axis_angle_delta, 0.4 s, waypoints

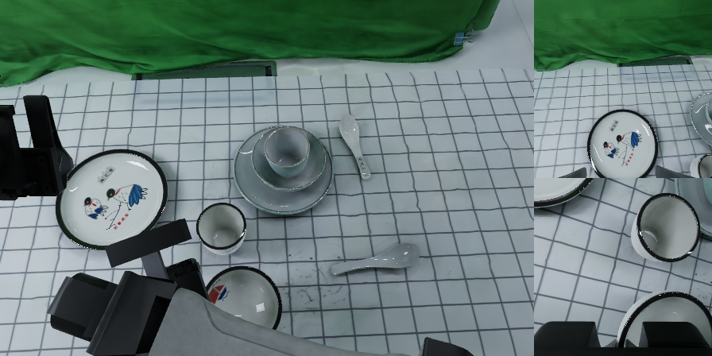R 179 100 71, 41 -8 -91, 27 -94 20, 8. L 336 287 242, 75 -3 -66, -3 -100 1, 74. Camera 93 19 676, 45 -1 -89, -2 -100 0

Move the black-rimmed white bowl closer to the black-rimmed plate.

right position: -0.2 0.0 -1.6; rotation: -0.62 0.76 0.20 1.5; gripper: 0.0
left rotation: 0.00 1.00 -0.04 0.1
